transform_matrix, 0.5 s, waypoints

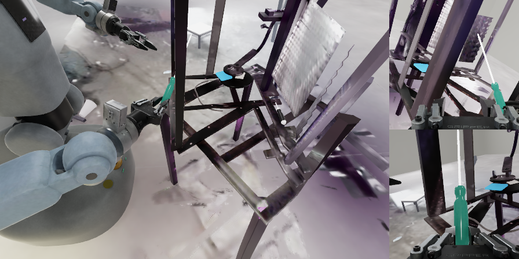R 401 -28 629, 45 86 -24, 86 -49 -16, 19. L 348 196 687, 76 -61 -21, -51 -77 39, 52. Camera 461 -521 1026, 5 67 -74, 100 -7 0
right matrix: 0.250 0.860 0.445 0.401 0.134 -0.486 0.864 -0.028 0.959 -0.156 -0.237 0.629; gripper: 0.019
left matrix: 0.399 -0.507 0.764 0.348 0.194 -0.768 -0.611 0.196 0.896 0.392 -0.208 0.687; gripper: 0.052

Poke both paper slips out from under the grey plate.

right matrix: 0.298 0.831 0.469 0.402 0.025 -0.498 0.867 -0.022 0.954 -0.247 -0.169 0.633; gripper: 0.000
left matrix: 0.386 -0.528 0.757 0.356 0.242 -0.733 -0.635 0.167 0.890 0.429 -0.155 0.684; gripper: 0.051
